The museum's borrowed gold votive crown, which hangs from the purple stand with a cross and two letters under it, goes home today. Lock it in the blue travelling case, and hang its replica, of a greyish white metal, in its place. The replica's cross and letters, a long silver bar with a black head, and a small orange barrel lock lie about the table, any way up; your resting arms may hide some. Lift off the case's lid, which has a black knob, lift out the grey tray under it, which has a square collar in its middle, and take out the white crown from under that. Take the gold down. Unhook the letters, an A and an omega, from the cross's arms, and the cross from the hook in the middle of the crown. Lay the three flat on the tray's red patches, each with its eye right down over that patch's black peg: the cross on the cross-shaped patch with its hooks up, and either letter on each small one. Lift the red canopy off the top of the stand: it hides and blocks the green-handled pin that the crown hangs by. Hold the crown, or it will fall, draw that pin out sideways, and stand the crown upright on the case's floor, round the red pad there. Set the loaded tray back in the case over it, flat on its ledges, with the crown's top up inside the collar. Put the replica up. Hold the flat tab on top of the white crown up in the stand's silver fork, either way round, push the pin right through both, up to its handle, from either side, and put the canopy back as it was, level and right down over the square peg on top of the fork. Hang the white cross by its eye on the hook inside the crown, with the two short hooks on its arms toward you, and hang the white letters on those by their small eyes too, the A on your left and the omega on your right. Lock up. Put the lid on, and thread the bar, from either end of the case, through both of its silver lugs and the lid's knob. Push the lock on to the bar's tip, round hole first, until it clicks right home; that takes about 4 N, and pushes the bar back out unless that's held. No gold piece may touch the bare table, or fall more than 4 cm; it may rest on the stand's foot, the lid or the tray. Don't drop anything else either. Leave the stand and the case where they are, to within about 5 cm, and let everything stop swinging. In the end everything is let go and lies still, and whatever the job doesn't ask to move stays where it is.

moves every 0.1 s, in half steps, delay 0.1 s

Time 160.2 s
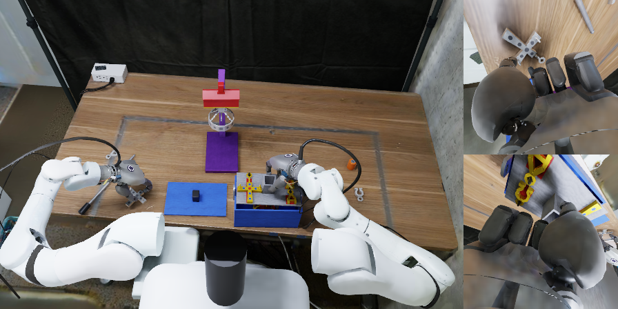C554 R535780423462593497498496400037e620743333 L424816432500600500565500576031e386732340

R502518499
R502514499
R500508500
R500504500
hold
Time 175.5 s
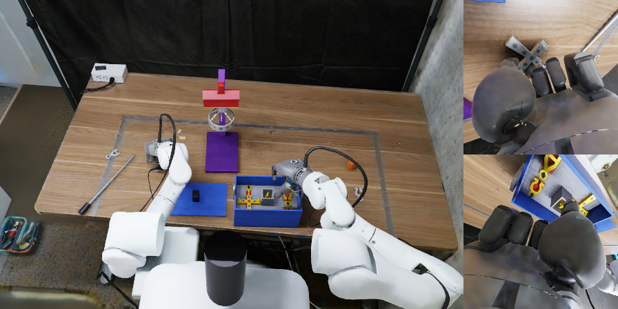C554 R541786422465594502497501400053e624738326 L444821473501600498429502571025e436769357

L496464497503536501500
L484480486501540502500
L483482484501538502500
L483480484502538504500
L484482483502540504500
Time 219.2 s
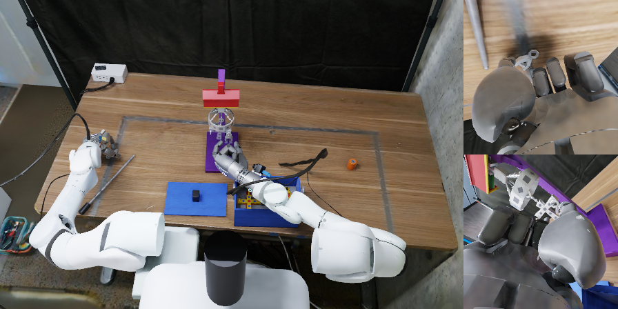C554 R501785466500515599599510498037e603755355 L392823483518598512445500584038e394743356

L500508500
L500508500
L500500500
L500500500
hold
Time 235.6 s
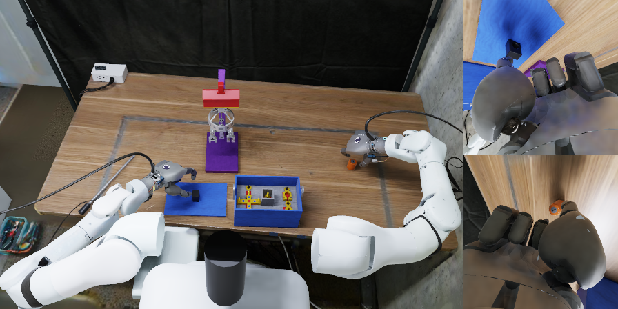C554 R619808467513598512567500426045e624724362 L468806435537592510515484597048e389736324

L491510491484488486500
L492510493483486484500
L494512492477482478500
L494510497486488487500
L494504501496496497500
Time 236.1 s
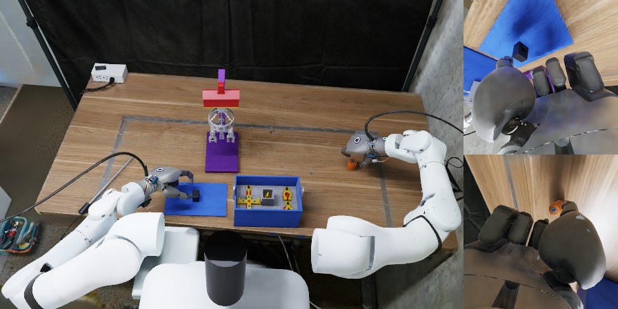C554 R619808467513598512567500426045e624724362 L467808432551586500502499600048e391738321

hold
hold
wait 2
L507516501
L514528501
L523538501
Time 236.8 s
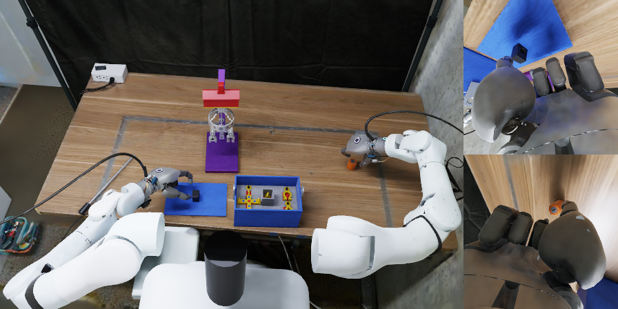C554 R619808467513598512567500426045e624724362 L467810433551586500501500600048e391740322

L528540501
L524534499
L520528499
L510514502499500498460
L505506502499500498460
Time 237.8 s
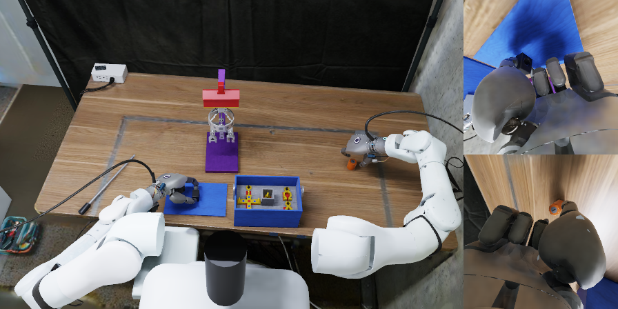C554 R619808467513598512567500426045e624724362 L472818433551586499501500600029e394744324

L501458502
L500456504
L501472502
L501486502
L500496500
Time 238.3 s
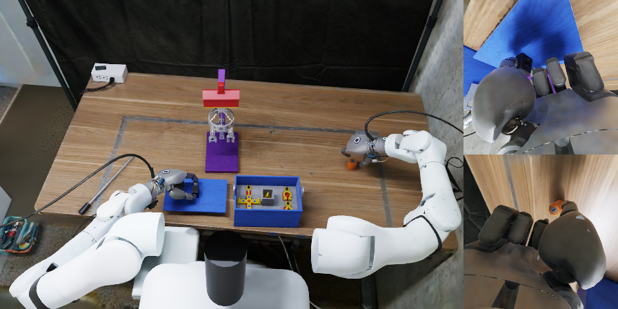C554 R619808467513598512567500426045e624724362 L472811433552586499501501600029e393742323

L501494502
L501494502
hold
hold
hold
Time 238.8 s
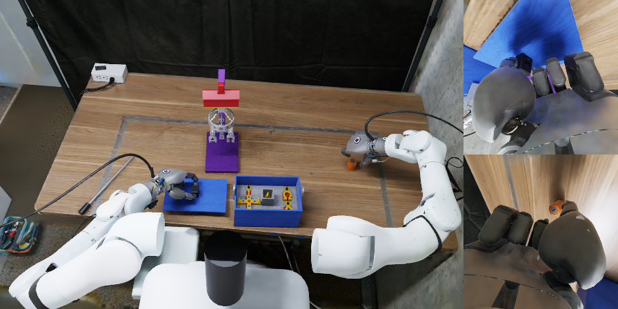C554 R619808467513598512567500426045e624724362 L472811433551586499501500600029e392741323

L496458500
L491416500501498497490
L490390507503498496490
L490392507
L498392510503500496490
L507390512
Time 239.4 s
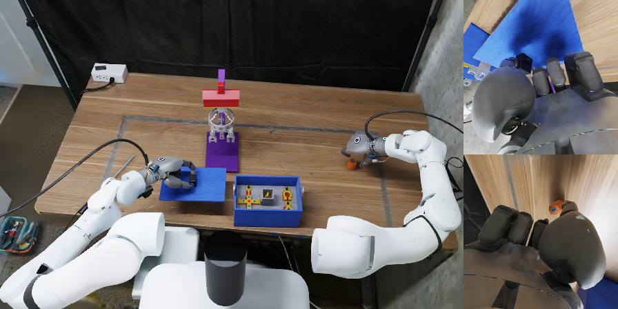C554 R619808467513598512567500426045e624724362 L471790433554584498501502600029e390737321

L535406511503498496490
L562418510503498496490
L581446500502502495490
L582468497503504496490
L575484496
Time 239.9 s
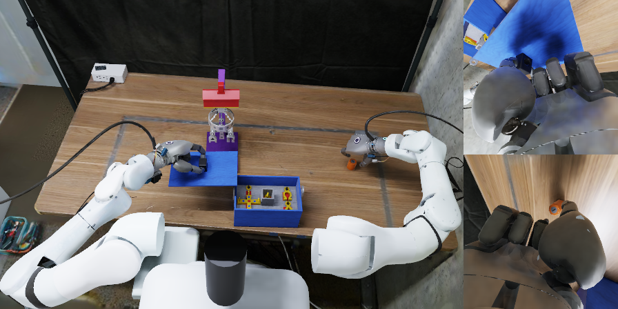C554 R619808467513598512567500426045e624724362 L482772434557582500499501600029e389737327

L576486494501502497490
L579488492
L578490490502502495490
L579490487
L580492485e526530566
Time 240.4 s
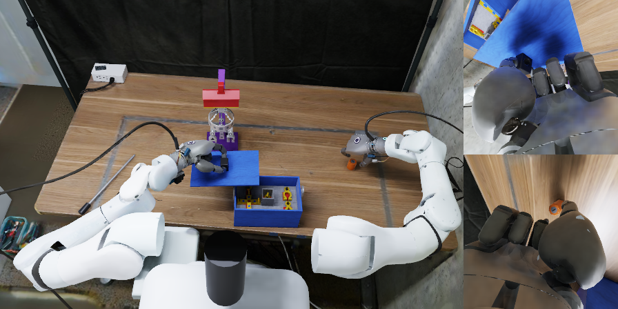C554 R619808467513598512567500426045e624724362 L499770433558581501498501600029e391742340

L579492483
L581494477500504496490
L582500475499502494490
L580504471499504494490
L578508468498504496490
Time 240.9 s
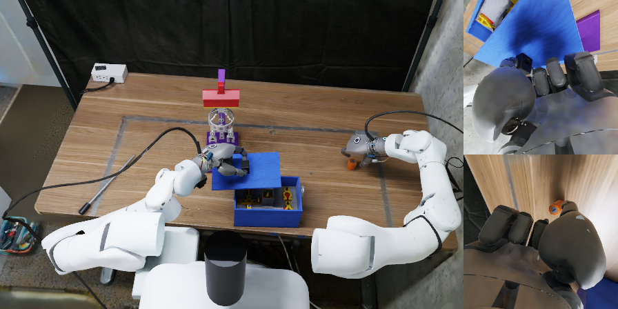C554 R619808467513598512567500426045e624724362 L516770430560580501498500600029e400750353

L574514470
L565512473498502496490
L554516474
L542520480
L536518483
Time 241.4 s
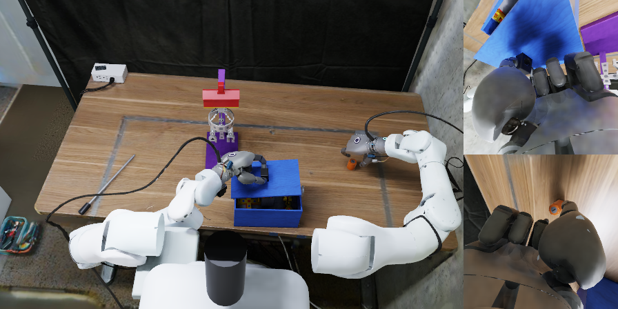C554 R619808467513598512567500426045e624724362 L530772424562579501498500600029e411758358

L525522487
L511522494e511514474
L504524495e506512469
L501516497
L500514500
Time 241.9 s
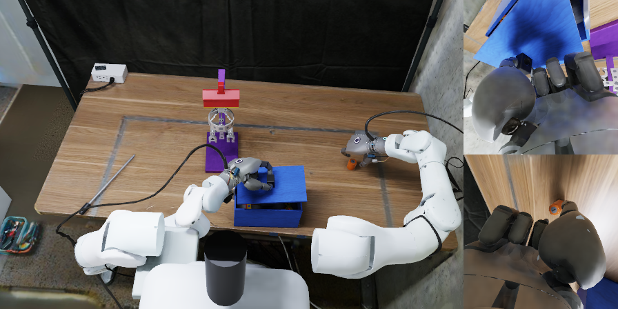C554 R619808467513598512567500426045e624724362 L534777422562579500499501600029e415762355

L501512502
L499516503
L496516502
L496514502
L498508501
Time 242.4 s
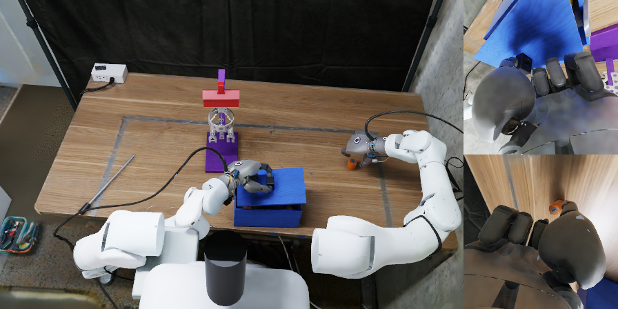C554 R619808467513598512567500426045e624724362 L534780422562578500499501600029e415762353

hold
hold
hold
L499504503
L495506503
L493508504499500503490
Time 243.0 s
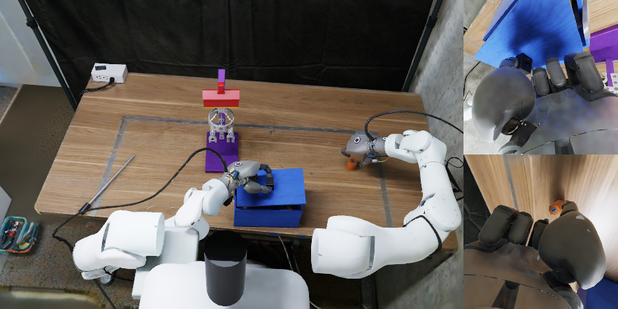C554 R619808467513598512567500426045e624724362 L534781422562579500499501600029e414762353

L493508504
L496508505502500504490
L496510502503500505490
L500512500501500506490
L504514498498500505490
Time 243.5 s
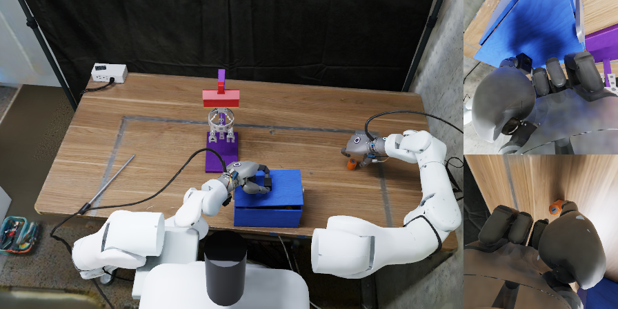C554 R619808467513598512567500426045e624724362 L533783423559580501499500600029e414761353

L502516499498500505490
L503514501501500506490
L503514501499500507490
L504514500498500510490
L504512500500500509490
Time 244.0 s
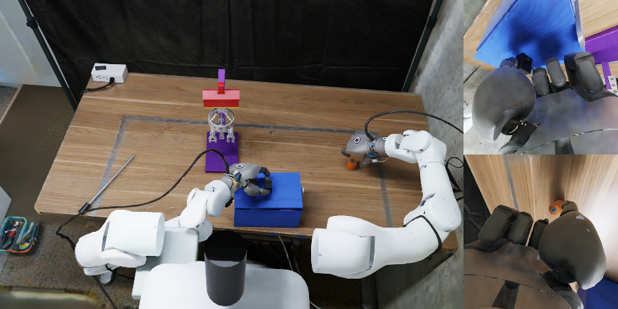C554 R619808467513598512567500426045e624724362 L533786423555584500499500600029e416762355

L504512500e514508497
L502512499e509508486
L501512497
L500508500
L500504500
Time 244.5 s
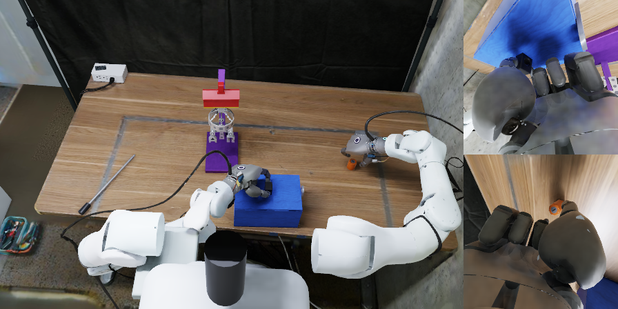C554 R619808467513598512567500426045e624724362 L533789423552585501499500600029e418763355

hold
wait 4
R499506507500512500500 L500502500499500503520
R498512513500524500500 L500502500499500503520
R492524511500522500500 L500502500500500500517
R493530508500518500500
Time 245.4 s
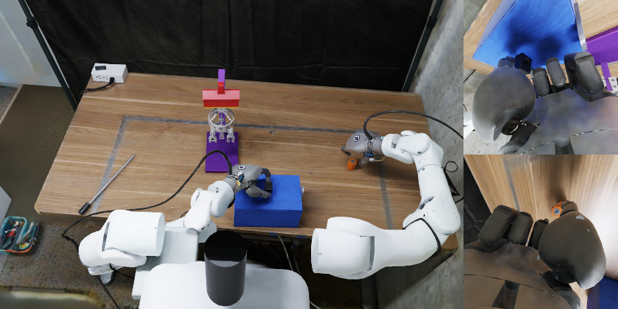C554 R619809469514598510559500419045e623726361 L533789423552586501499500600042e418763356

R498534505500510500500 L490482498
R501534502 L481460499
R504534500 L479444502
R505530502 L480442504e493496504
R504518503 L487462505e501502493
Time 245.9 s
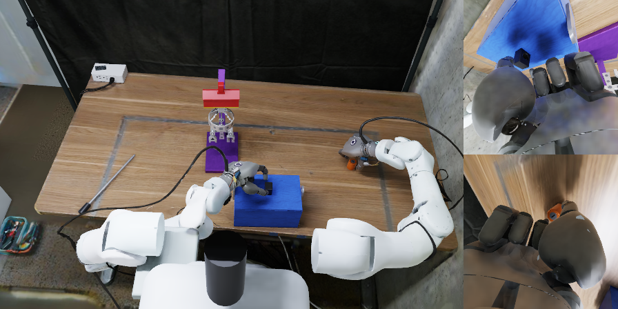C554 R619817470515598510554500416045e621730361 L530783422551586500499500600043e416762357

R503506501500500500460 L496484502
R501500502500500500460
R500500500500500500478
R500502500500500500478
R500502500500500500478
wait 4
R500484500
R500470500
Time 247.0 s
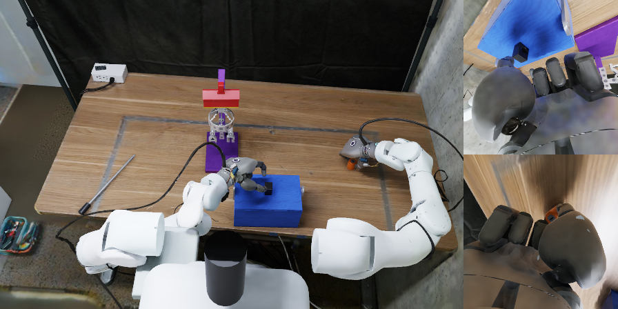C554 R619819471515598509554500416025e621731361 L529779423552586501499500600043e416762356

R503464501
R503478501
R502484499
R501484497 Le505506488
R502480499 Le506508486
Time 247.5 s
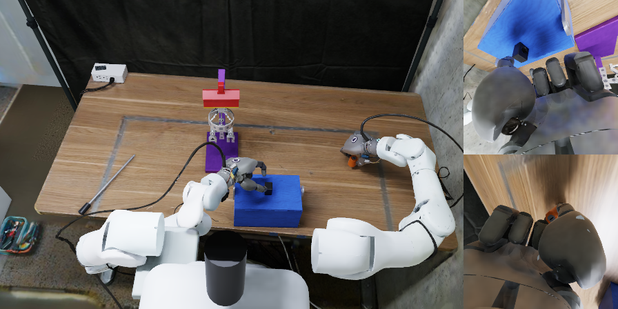C554 R619813471515598509554500416025e622729360 L529779423552586501499500600043e416762356

R502482499
R502482499 L498504501
R502482499
R502486499
R500492500
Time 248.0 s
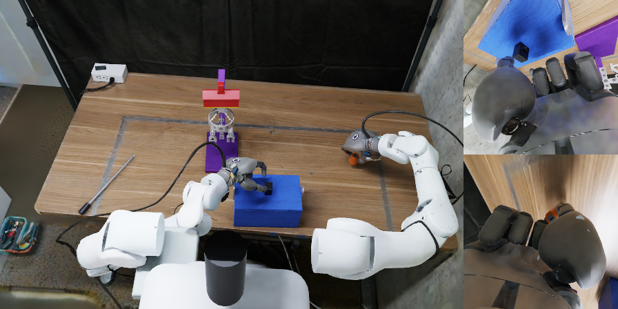C554 R619810471515598509554500416025e623728360 L529779423552585501499500600043e417763355

R502496499
hold
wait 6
R494498492500506509490 L471496509500500500493
R487494484499512519490 L441492518500500500493
R489496479500514521490 L425486529
